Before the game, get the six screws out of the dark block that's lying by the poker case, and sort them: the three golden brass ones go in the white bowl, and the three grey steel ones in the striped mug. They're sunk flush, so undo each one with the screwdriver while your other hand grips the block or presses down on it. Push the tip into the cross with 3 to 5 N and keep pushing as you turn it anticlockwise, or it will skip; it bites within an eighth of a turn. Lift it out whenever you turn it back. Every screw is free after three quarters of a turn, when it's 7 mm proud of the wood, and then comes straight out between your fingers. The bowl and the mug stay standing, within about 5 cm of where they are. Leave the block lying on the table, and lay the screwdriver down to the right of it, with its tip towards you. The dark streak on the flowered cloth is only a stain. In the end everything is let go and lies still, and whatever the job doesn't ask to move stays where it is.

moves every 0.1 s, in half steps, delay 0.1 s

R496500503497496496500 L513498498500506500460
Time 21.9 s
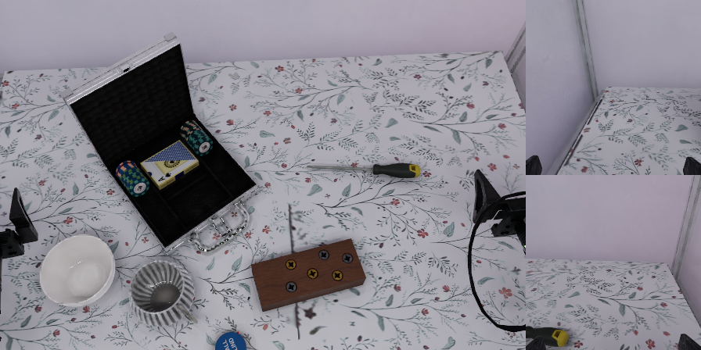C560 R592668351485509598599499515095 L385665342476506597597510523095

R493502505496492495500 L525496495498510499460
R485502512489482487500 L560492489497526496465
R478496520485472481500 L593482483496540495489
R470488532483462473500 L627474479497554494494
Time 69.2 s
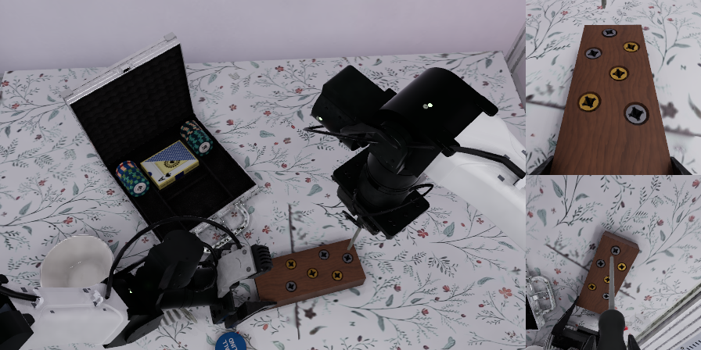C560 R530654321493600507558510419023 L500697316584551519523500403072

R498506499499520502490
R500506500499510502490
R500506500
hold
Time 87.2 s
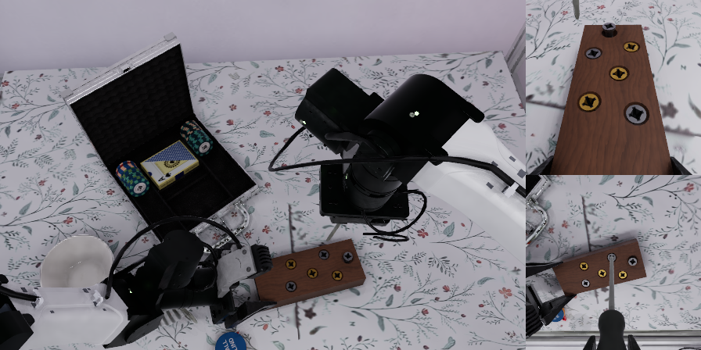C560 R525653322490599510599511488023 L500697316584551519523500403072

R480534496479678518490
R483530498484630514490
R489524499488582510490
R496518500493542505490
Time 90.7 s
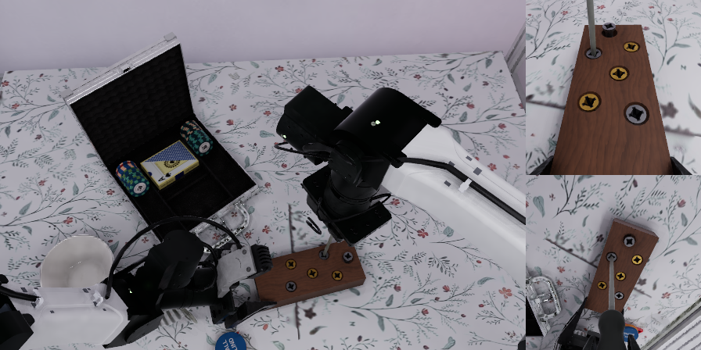C560 R521662322493600506561509421023 L500697316584551519523500403072

R508526497507338490490
R509526500508324489490
R508524502509318487490
R507524504509314487490
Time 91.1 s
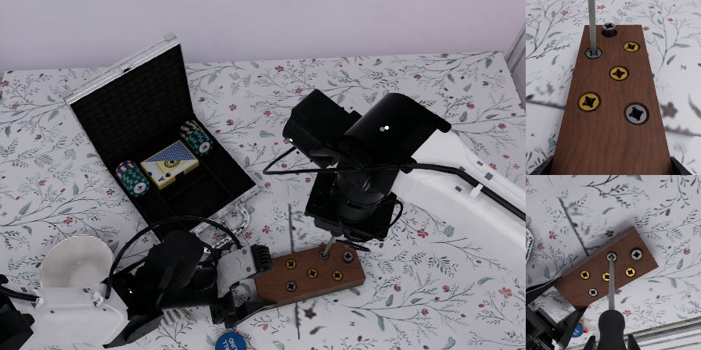C560 R523662321491599506597510478023 L500697316584551519523500403072

R506524505509310487490
R505522507510306485490
R502522510510302485490
R501522512510298485490
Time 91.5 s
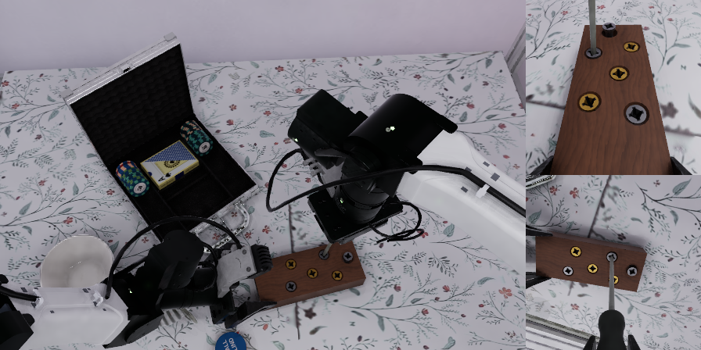C560 R524662322492600504585505553023 L500697316584551519523500403072

R498520512510292485490
R497520514510288485490
R493520514511284483490
R492520516511280483490
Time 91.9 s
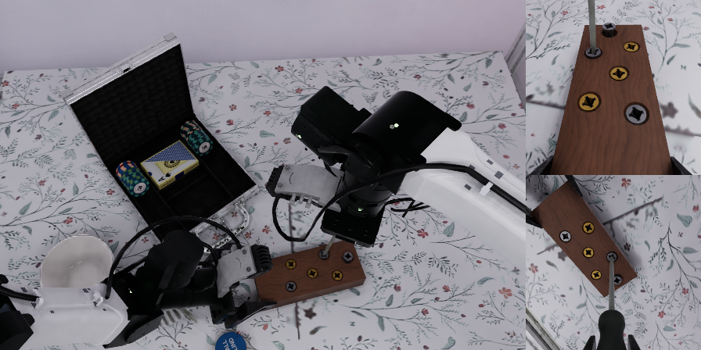C560 R525661323494600504524498597023 L500697316584551519523500403072

R488520514511276483490
R488520514512272481490
R489520512508318484490
R490520511507364488490
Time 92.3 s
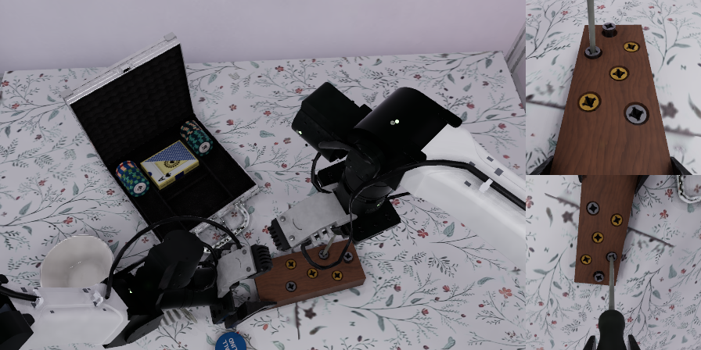C560 R524661324495600505448493585023 L500697316584551519523500403072

R493498505507408495490
R496476503510448503490
R500456500511470508490
R502438496516482513490
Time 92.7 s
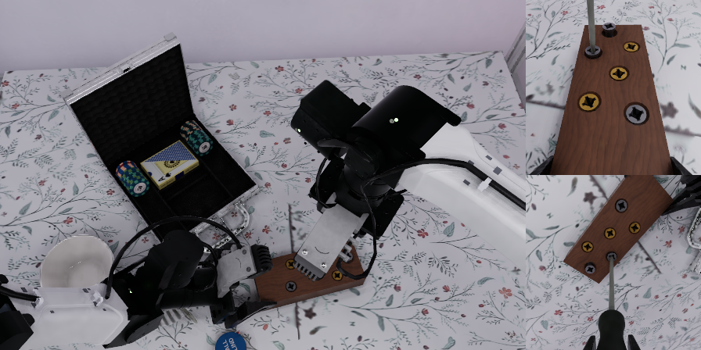C560 R524661324495600507417493555023 L500697316584551519523500403072

R503438495512518515490
R503442495507550517490
R504456497497598519490
R503470499489632521490
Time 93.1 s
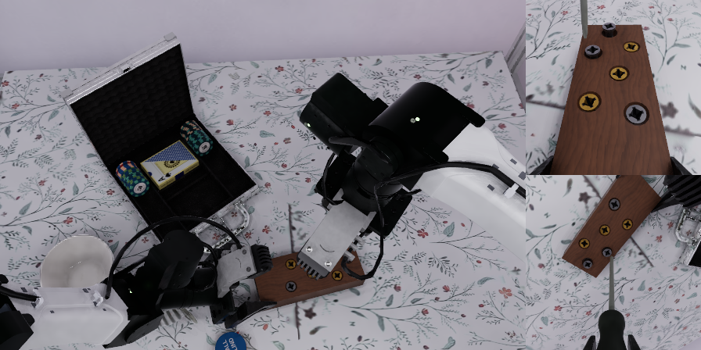C560 R524656324492599510422487561023 L500697316584551519523500403072

R504468500486656522490
R504468500486668522490
R506468501486676522490
R506472501484678521490
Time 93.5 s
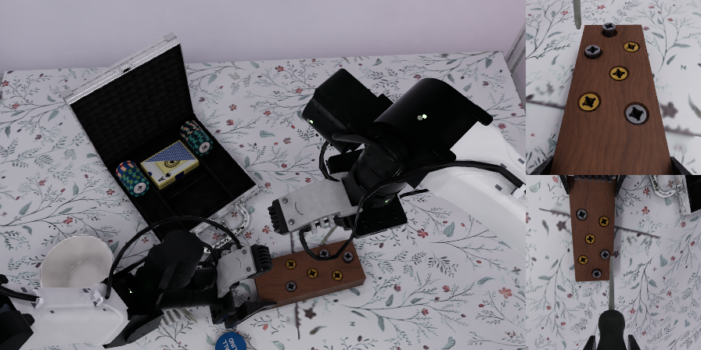C560 R525653324490599510480488597023 L500697316584551519523500403072

R507480499483680520490
R506484501483680520490
R506490501483680520490
R505492503485682519490
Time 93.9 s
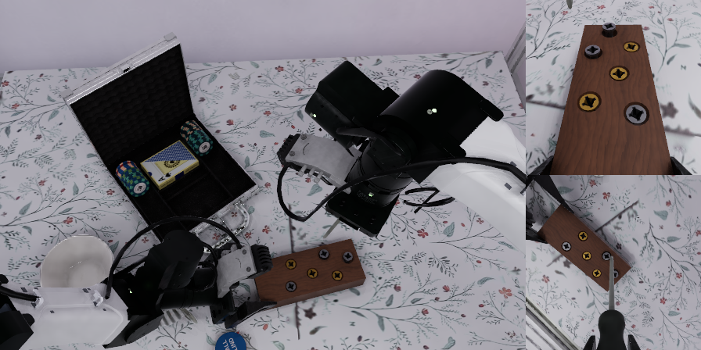C560 R526650323488599510559499581023 L500697316584551519523500403072

R496502503484680518490
R489512503483680520490
R484522501481678519490
R479528500481678519490
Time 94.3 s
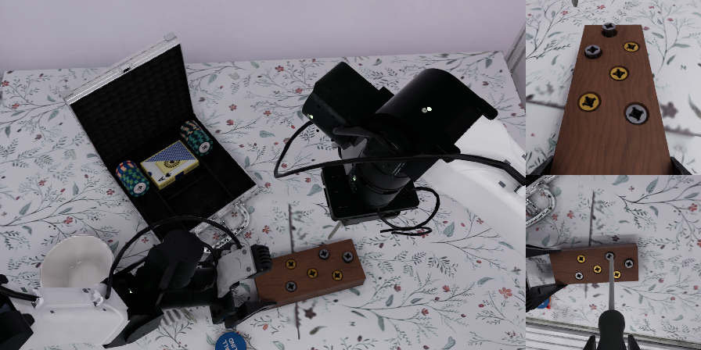C560 R526651322489599510599510509023 L500697316584551519523500403072

R476534499479678518490
R474540498477678517490
R479532498483630511490
R485522499489584508490
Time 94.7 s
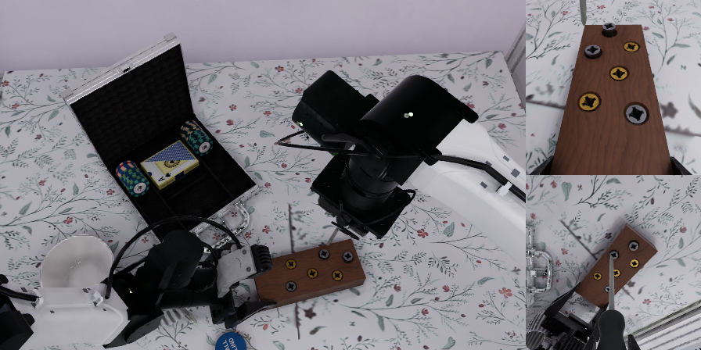C560 R524655321490599510573514434023 L500697316584551519523500403072

R489512499495544504490
R491508500497522501490
R494506499497510501490
R494504499
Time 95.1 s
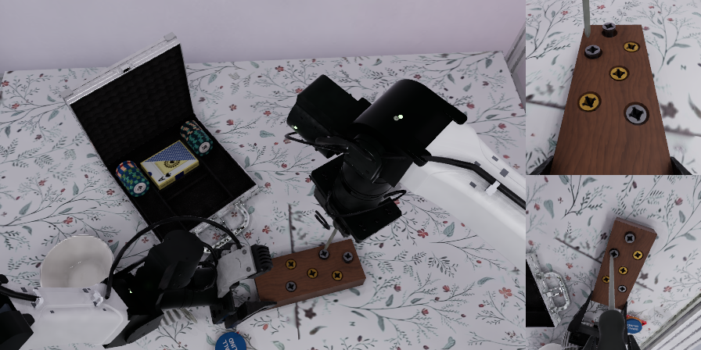C560 R522656322490599510553513417023 L500697316584551519523500403072

R494504499
R494504499
R496504500
R496504500
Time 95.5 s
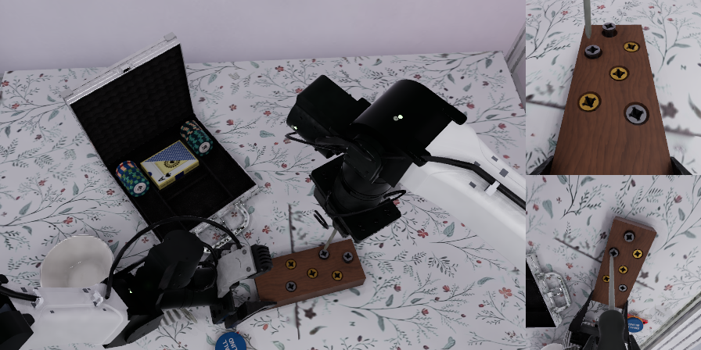C560 R522656321490599509552513416023 L500697316584551519523500403072

R496504500
R496502500
R496502500
R496502500
R496500500
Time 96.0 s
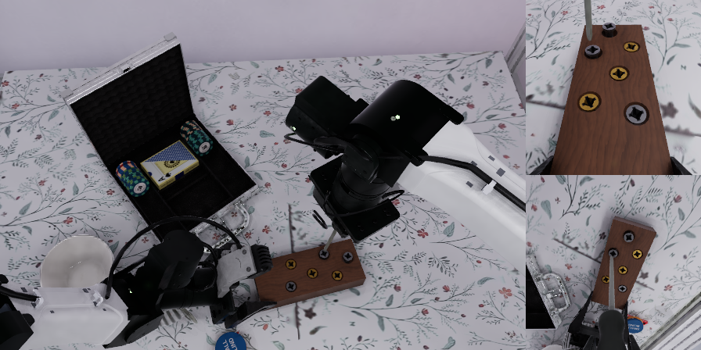C560 R522657321490599509552513416023 L500697316584551519523500403072

R496498500
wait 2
R497496501
R497496501
R497504501501500498490
R496514503497500496490
R496522503497500494490
R498528504495500493490
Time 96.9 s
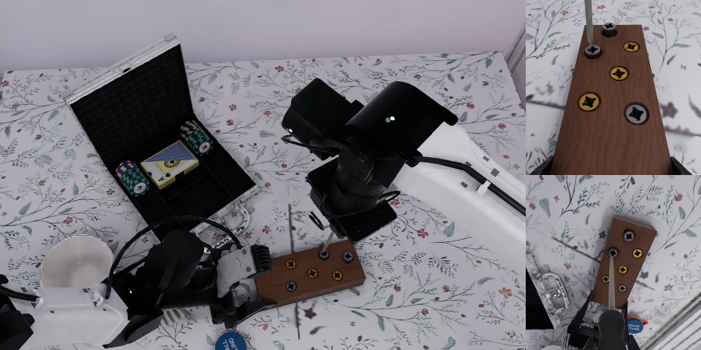C560 R521658321491599508553512416023 L500697316584551519523500403072

R501528503495500493490
R501526503495500493490
R502520501498476495490
R503520499498450495490
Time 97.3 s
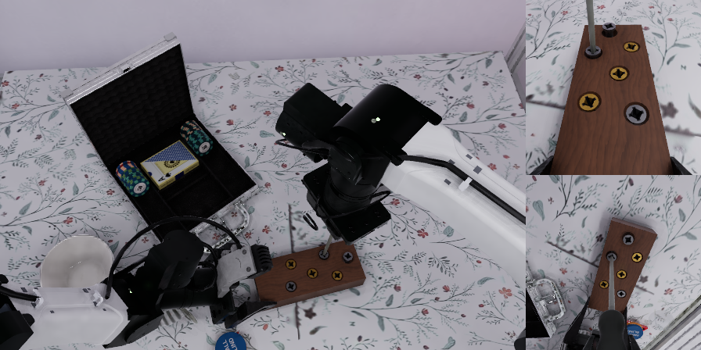C560 R521661322493600506553509416023 L500697316584551519523500403072

R506520497504404493490
R509520496506366492490
R511520497509340491490
R510520498509324491490
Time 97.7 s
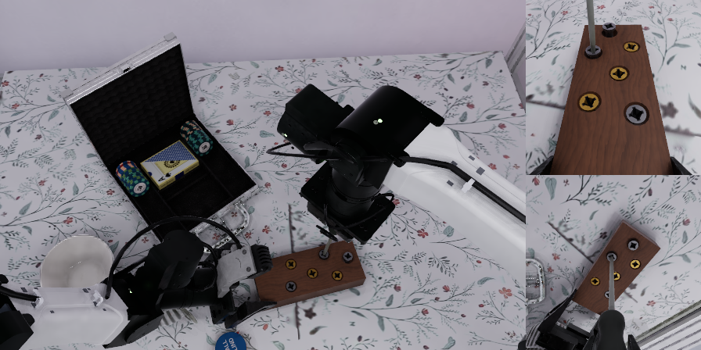C560 R522661321492600506581510442023 L500697316584551519523500403072

R511518501510318489490
R512518504513314489490
R510518507513308489490
R509518509513304489490
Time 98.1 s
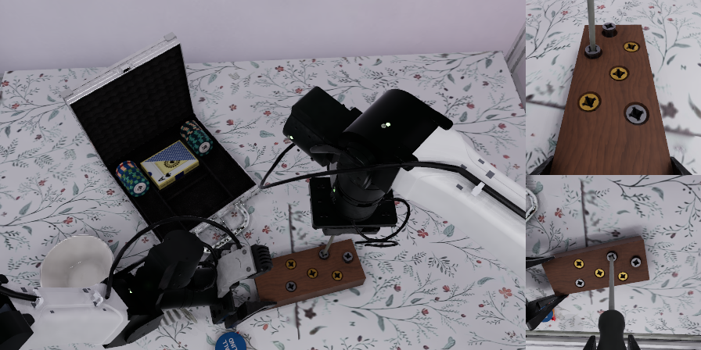C560 R523661321492600505599507515023 L500697316584551519523500403072

R507518513511300488490
R504518514512294486490
R503518515512290486490
R501516516514286487490
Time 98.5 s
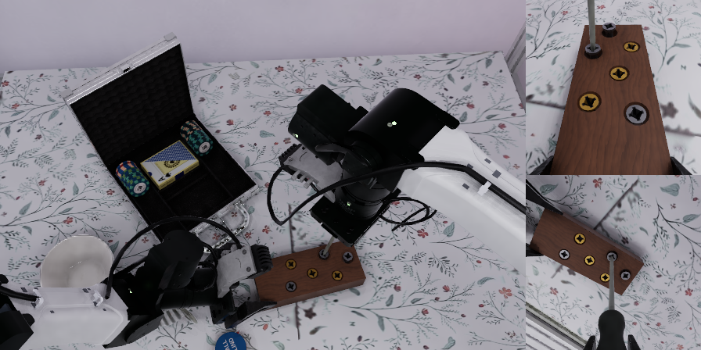C560 R524660322493600504560501580023 L500697316584551519523500403072

R498516517513280484490
R495516518513276484490
R494518515511320488490
R495518513507364490490
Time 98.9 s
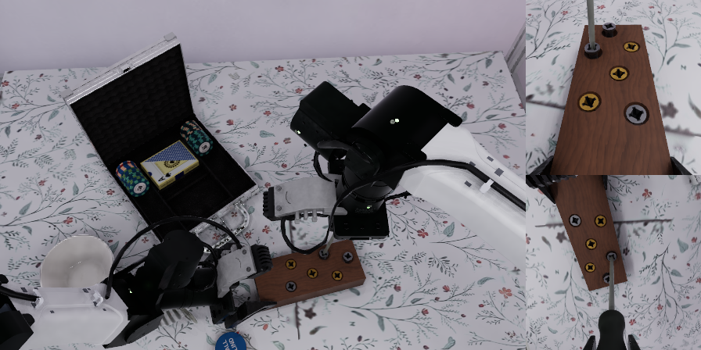C560 R524660323495600505487495599023 L500697316584551519523500403072

R498498508508410497490
R500476504510448503490
R502458501513472509490
R506438497515484515490
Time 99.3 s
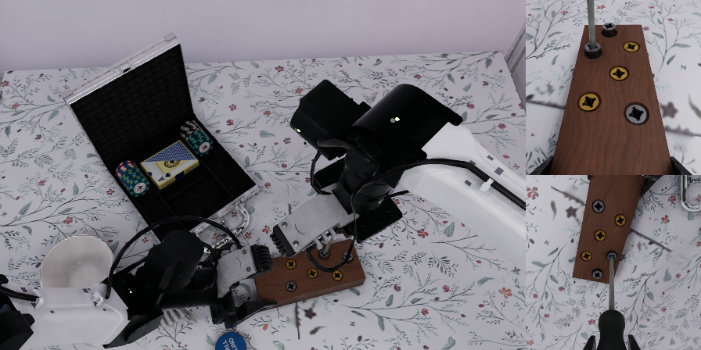C560 R524660324496600506447493584023 L500697316584551519523500403072

R508432493513518518490
R511432488508548520490
R513448484498594521490
R516466479490630519490
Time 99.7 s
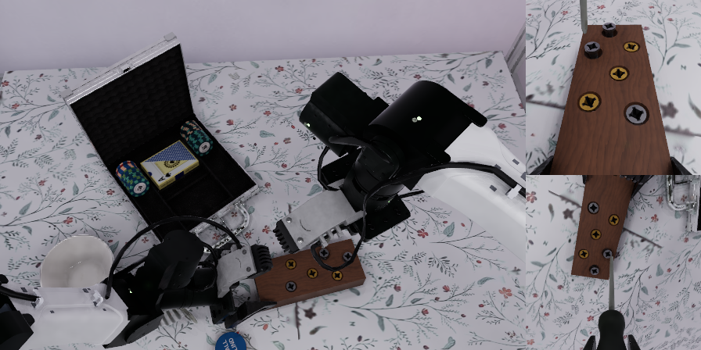C560 R525654323491599510454487588023 L500697316584551519523500403072

R518476474484654518490
R522478466483666516490
R525478466485672515490
R529478466486676513490
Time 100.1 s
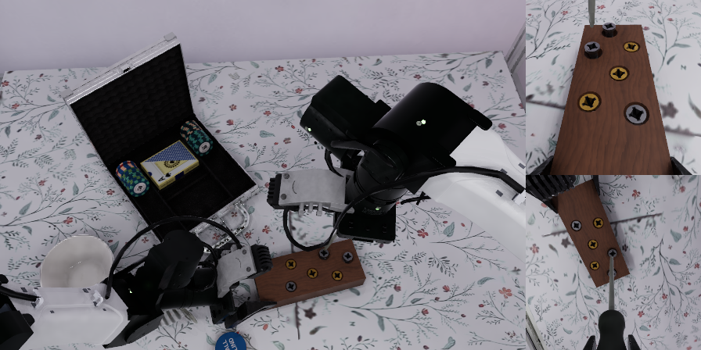C560 R525653320491599507520495598023 L500697316584551519523500403072

R530480473488678514490
R529482479489680512490
R520496483489680512490
R511506488487680511490
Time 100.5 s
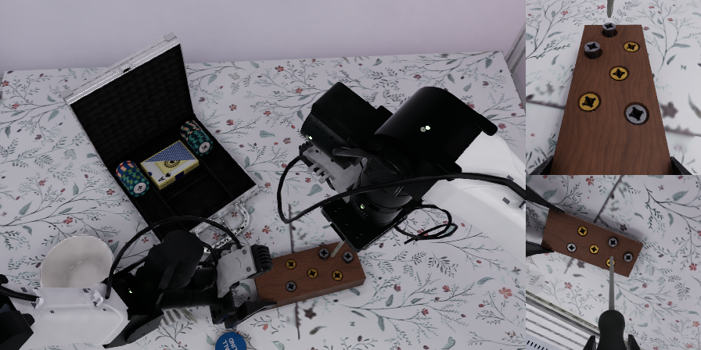C560 R527652317491599506585504552023 L500697316584551519523500403072

R504514488487680511490
R498522490485680510490
R496530491485680510490
R489534492484680509490
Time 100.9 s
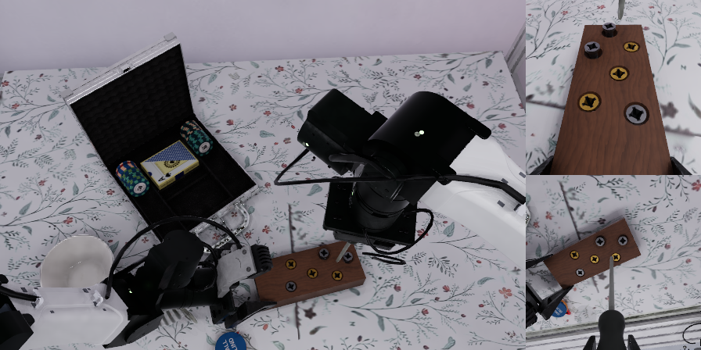C560 R527654315492599507595509471023 L500697316584551519523500403072

R491530495487632507490
R495522497491586504490
R499516497495544502490
R502512496496522500490
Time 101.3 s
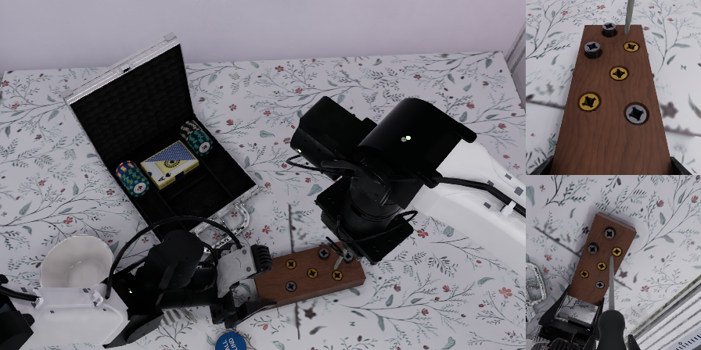C560 R525656314492599506561510422023 L500697316584551519523500403072

R505512496496512498490
R506512497497506496490
R506512497
R506512497
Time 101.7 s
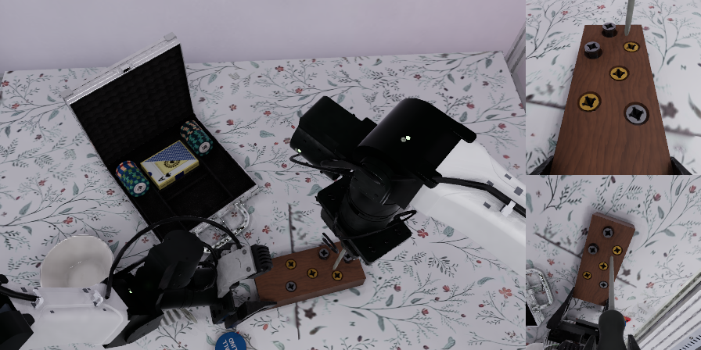C560 R525656314492599506556510417023 L500697316584551519523500403072

R506512497
R506512497
R505510498
R503506499
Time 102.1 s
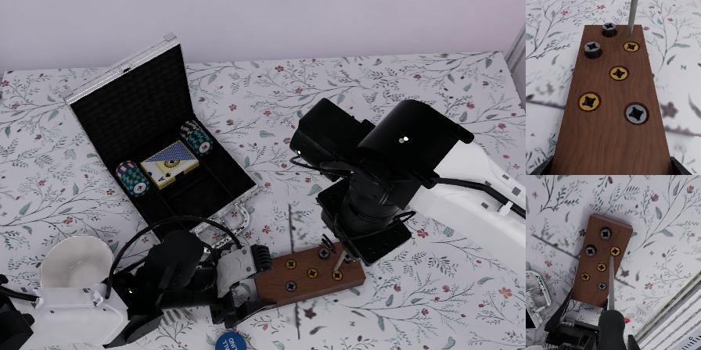C560 R525657314493600506555509417023 L500697316584551519523500403072

R503504499
R503504499
R503504499
R503504499
R503504499
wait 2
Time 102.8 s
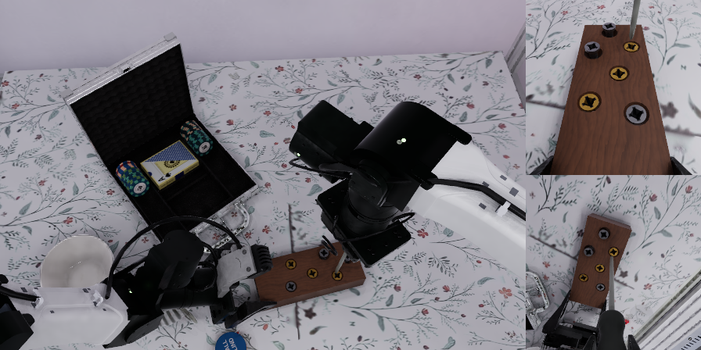C560 R525658313493600505555508417023 L500697316584551519523500403072

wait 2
R500510504499500497490
R499522506496500495490
R499530506495500493490
R499536506493500492490
R499534506493500492490
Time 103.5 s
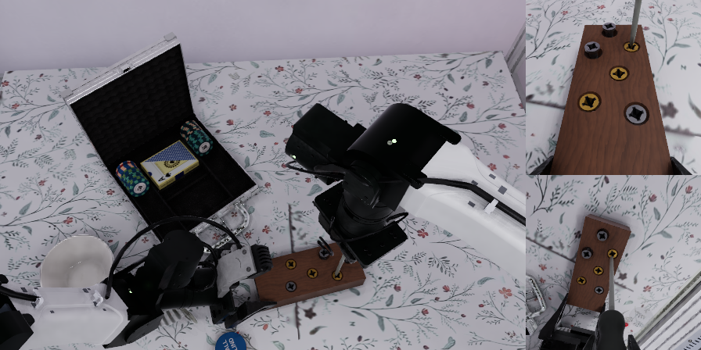C560 R525660314496600503555505417023 L500697316584551519523500403072

R499530506493500492490
R501526503494476495490
R502526501496450495490
R504526500496404495490
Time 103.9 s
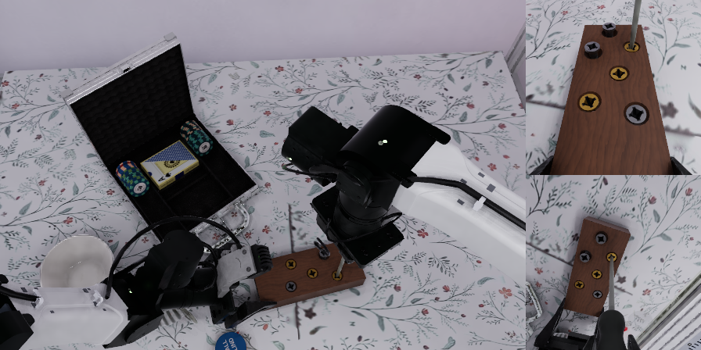C560 R525662314497600503558504419023 L500697316584551519523500403072

R507526499497366496490
R510524498500338496490
R509524500502324496490
R510524503502318496490
